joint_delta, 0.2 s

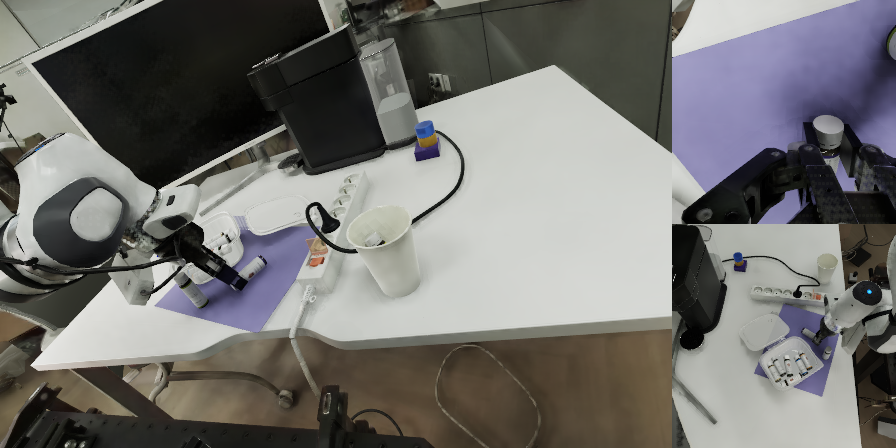R joints 21 28 -13 -158 3 199 40, 413 15 20, 24 -9 -97, 53 85 5, 22. Camera 38 -423 357, 76 40 -52, 22 -90 -38

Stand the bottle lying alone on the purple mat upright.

R436415530507457362479478
